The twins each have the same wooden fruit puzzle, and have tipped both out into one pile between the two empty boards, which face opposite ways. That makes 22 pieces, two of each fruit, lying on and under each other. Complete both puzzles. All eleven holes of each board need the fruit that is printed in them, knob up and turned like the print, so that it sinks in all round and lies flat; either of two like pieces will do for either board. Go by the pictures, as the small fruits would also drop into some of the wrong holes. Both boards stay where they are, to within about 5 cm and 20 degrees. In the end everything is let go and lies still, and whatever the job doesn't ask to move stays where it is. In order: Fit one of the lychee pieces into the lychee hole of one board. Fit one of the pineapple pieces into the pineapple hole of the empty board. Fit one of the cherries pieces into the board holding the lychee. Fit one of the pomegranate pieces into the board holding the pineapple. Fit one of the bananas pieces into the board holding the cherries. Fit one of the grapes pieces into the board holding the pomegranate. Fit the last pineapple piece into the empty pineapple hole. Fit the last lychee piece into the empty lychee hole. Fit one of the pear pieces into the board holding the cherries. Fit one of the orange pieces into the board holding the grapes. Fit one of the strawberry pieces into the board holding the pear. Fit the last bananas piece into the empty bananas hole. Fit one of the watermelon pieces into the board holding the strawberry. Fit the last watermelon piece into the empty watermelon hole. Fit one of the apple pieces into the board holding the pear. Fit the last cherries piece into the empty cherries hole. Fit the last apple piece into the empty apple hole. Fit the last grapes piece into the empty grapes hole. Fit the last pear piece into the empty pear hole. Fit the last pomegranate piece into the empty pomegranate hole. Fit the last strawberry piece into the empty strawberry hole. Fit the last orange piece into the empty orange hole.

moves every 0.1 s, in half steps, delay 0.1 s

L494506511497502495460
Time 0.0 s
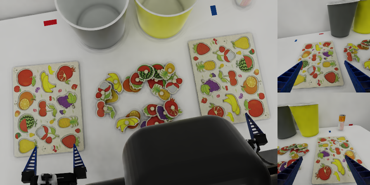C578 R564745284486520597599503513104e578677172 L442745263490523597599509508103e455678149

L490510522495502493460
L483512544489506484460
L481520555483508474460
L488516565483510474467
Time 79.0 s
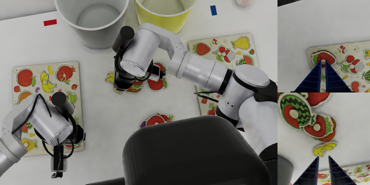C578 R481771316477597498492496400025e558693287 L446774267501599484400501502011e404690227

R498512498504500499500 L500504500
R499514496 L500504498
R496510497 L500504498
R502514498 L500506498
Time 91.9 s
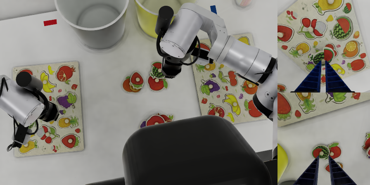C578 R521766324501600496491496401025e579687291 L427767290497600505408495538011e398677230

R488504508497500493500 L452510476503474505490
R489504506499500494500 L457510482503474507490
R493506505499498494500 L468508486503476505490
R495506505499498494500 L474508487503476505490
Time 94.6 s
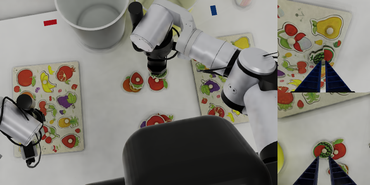C578 R516770326515599493492494400025e561683294 L410774283480598508405482474011e400685218

R505508493509498518500
R500506492509498518500 L504500499504502501490
R499508496514498523500 L502500498504504501490e508514479
R505508495509498518500 Le510518480
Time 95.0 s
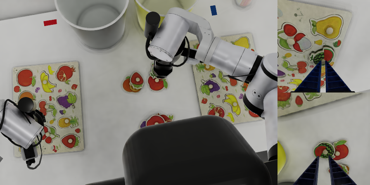C578 R517772326501600502494502400025e574687292 L410774283479597510405482475011e400685216

R500508492502500509500 L502502498
R494508497 L500502502
R496512497 L500504502
R496514497 L498506502
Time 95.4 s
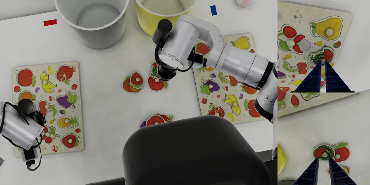C578 R518774326495600505493504400025e580689289 L410774282479597510405482475011e401687215

R499514496 L500508500e512520488
R499510496 L498506500e513520486
R499504496 L498504498
R498502498 L496500499
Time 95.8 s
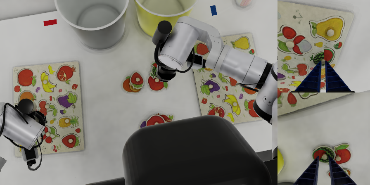C578 R518776326495600504493504400025e579689289 L411776282479597511405482475011e402689214

hold
R498502498
R496502497
hold
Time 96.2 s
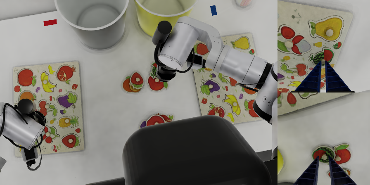C578 R517776326495600504493504400025e579689289 L410776282479597511405482475011e402690214

hold
hold
hold
R500500500500498500476 L500500500502500500515
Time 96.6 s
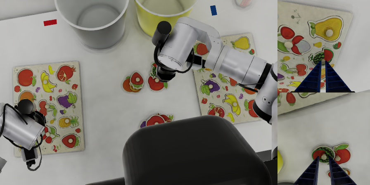C578 R517776325495600504493504400025e579689289 L410776282479597511405482475011e402690213

R500500500500500500476 L500500500502500500515
R500500500500500500488 L500500500500500500512
R500500500500500500490
R500500500500500500490
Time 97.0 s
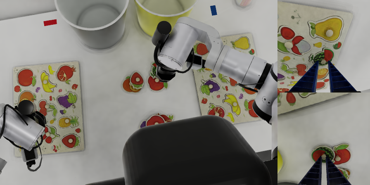C578 R517776325495600504494504400012e579689289 L410775282478597511405482476025e402690213

R500500500500500500490
hold
L502488498
L504474499500504500500
R498494508 L527470509498512500500
R497490516 L548474515498518500500
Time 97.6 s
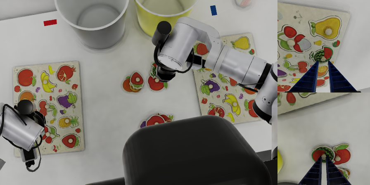C578 R517776326495600504494504400012e579689289 L411772282478597511404481478025e402689214

R505474517500502498490 L565480523499520496500
R512462512500504498490 L567484521498520498500
R529460510502508500490 L569488523498518498500e525528531
R542466506502510500490 L569490523498520498500e528528534
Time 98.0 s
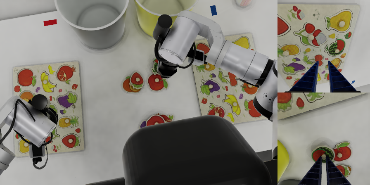C578 R519771328496600504492504400012e580687290 L423769286481597512402482490025e404691219

R552476504500510498490 L566490525498518498500
R552480504500508498490 L566490525498518498500
R555486502502510498490 L566492525498520498500
R555488502502510500490 L565494525498520498500
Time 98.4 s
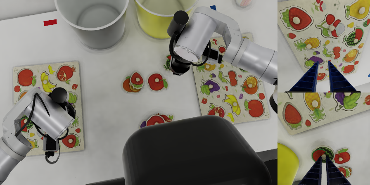C578 R529766329498600505485505401012e589685289 L437767290484598512401484504025e409696226

R555492502500510500490 L567496523498518498500
R556492505502510500490e539500479 L565496523498518500500
R555494502502510498490e539502477 L565496523500520500500
R557496501500510498490 L565496525500520498500
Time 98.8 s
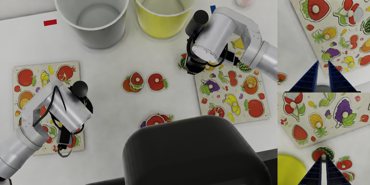C578 R541765329498600506478506403012e598683285 L450766295487598513403485517025e415698235

R557496503502510498490 L565496523498518498500e525496548
R556498505502510500490 L565496523498518500500e527492552
R554498504502510500490 L565496525500518500500
R557498503502510498490 L565498523500520498500
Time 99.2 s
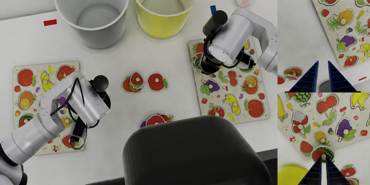C578 R553765329500600507471507405012e605682281 L464766300490599514406486530025e421698244

R557500503500510498490 L563498522500520498500
R557502503500510500490 L565500523498518500500
R558502505502510500490 L567500523498518500500
R558504503502510498490 L565500523500518500500e537488542
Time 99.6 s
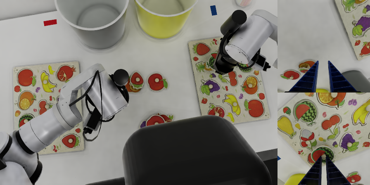C578 R564766330501600508464507407012e612679277 L477765304493599514410488543025e429699251

R557504503502510498490e523498476 L565500523500518498500e536486537
R555506502502510498490e521500476 L563500524500518498500
R550506504502512498490 L563502522500518500500
R546506505502510498490 L565502523500518500500
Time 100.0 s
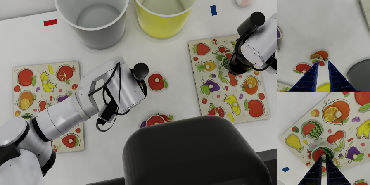C578 R575767330502600509458509410012e616678273 L491766309496599515417489554025e438697259

R540506504502510498490 L563504522502520498500
R536506503500510498490 L557504521502518498500
R528506503502510500490 L546506517500518500500
R524504505502512500490 L542506516500518500500
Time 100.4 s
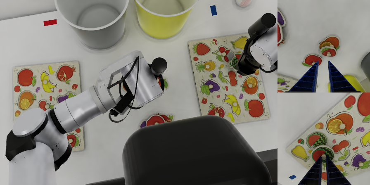C578 R582769330504599510452510413012e619678270 L503766313499599516425489565025e447695263

R522506502502512498490 L532506512502518500500
R520504504502510498490 L529506510502518498500e513482517
R516504501502510498490 L521506508500518498500e507480518
R516504503502510498490 L514504511502518500500
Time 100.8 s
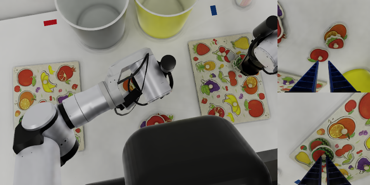C578 R586770330505599510445511417012e620678269 L510768315503599517434489574025e452693266

R512504502502510498490 L513506507502518500500
R509504504502510498490 L516506503502518500500
R506504503502510500490 L511504504502518500500
R506504503502510500490 L510504502502518498500
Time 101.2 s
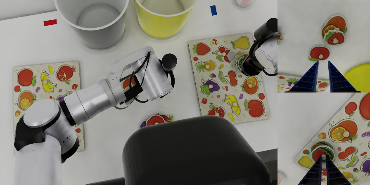C578 R588772330507599511440513421012e620678268 L513769316505598517444488582025e453692267

R506504503502508500490 L507506503502518498500
R504506503502506500490 L506508503502518500500e496486509
R504508501 L506510503500512500500e498486510
R502508500 L501508504502508500500
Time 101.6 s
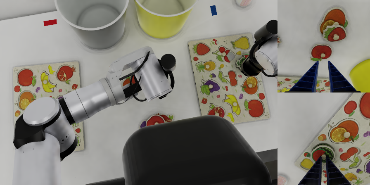C578 R589773330507599512436514425012e620679267 L515770317508598518455488588025e452691268

R502504500 L500506500
hold
hold
hold
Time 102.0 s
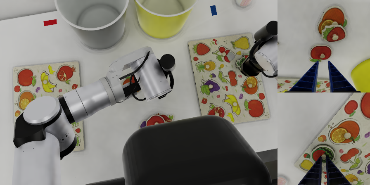C578 R589774330507599512435514425012e620679267 L515771317508598518457487589025e452690268

R500500500 L500504500
R500502500 L502510502498502502500
L500514502
R500504500 L502512502
R500504500500498498490 L502512500
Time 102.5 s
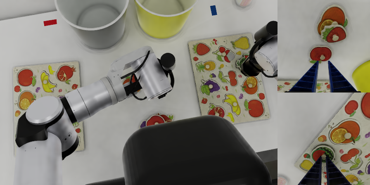C578 R589774330507599512435514425012e620679267 L515773317508598517458488590025e454690268

L502508498
R498504500 L500510498e503490507
R498506500 L500512500e505490507
R498506500 L495512503
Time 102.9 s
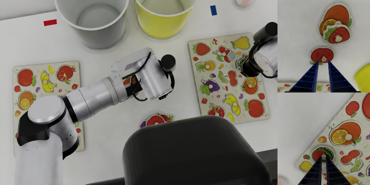C578 R589775330508599512436514424012e619680267 L516775317508598517458488590025e454690269

R498504500 L498508502
R498504500
hold
hold
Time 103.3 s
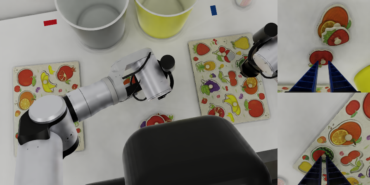C578 R589775330508599512436514424012e619680267 L515777317508598517458488590025e454690269

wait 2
R500500500500500500515 L500500500498500500475
R500500500500500500515 L500500500498500500475
R500500500500500500512 L502498500500500500488
L502498500500500500490
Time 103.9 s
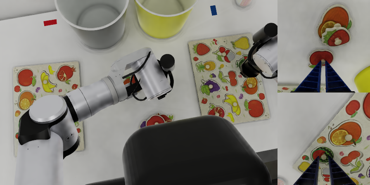C578 R589776330508599512436514424024e619680267 L515777317508598517458488590011e455690269

L502498500500500500490
L500500500500500500490
hold
R500488500
R500476500
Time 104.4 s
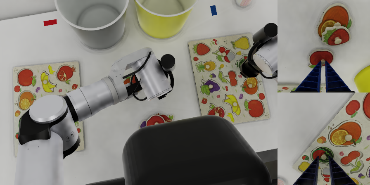C578 R589775330508599512436514424025e619680267 L515777317508598517458488590011e455689269

R484468489500498500500 L500488500
R466470477500496500500 L500474500
R453478469500494500500 L479464502
R452484464500494498500 L459462502500502500490
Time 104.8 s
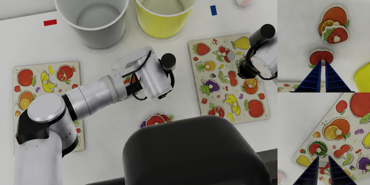C578 R585770327508599512437514424025e620678267 L515773317508598516458488590011e453688269

R449488460500494498500 L442470505
R445490459500494500500 L442476503500504498490
R445492459498494500500 L435486502500504500490
R447494459498494500500 L435490502500504500490
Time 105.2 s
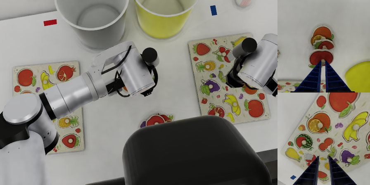C578 R575768320509599513440515422025e620680267 L503768318508598516459488591011e442686269

R444492461500494500500e484528497 L435492502500504500490
R446492461500494500500e480532496 L435492502502504500490
R444494461 L435494502
R446494461500494500500 L435496500500504498490
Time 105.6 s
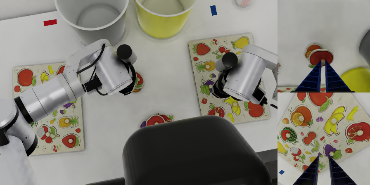C578 R564766312509599513443516420025e616685267 L489766318508598516462488592011e430683266

R444494461500492500500 L435496502
R446494461 L434498504500502500490
R446494461500494500500 L434498504
R446494461498494500500 L433498501500504500490e463498470
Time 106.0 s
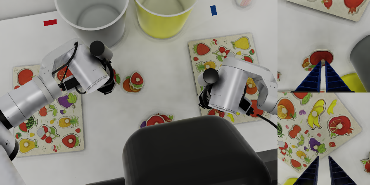C578 R553765304509599513445516418025e611691268 L475766319508598516464488592011e421681261

R446496461498494500500 L431498501e463500469
R446496463 L431500501
R448496462500494500500e463512523 L430502503502502500490
R448496462500494500500e460506527 L430502503
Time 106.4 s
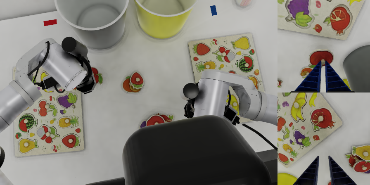C578 R542765296509599513448515416025e603696270 L461765319509598516466488593011e414679256

R448496464500494498500 L430504503500502500490
R446498463500494498500 L430502503
R446498461500494500500 L428504503500502500490
R450500462500494498500e450502527 L428504503
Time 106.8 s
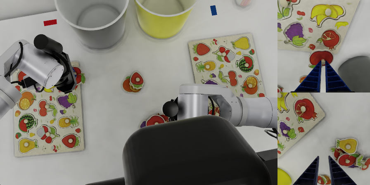C578 R531764289509599513451516414025e593699274 L447766319510598516469488594011e409677252

R450500464e447496533 L428504505500500500490
R450500466500494498500 L428504505500502500490
R452502464500494498500 L428506503e491504484
R452504464500494498500 L426508502502500500490e493508484
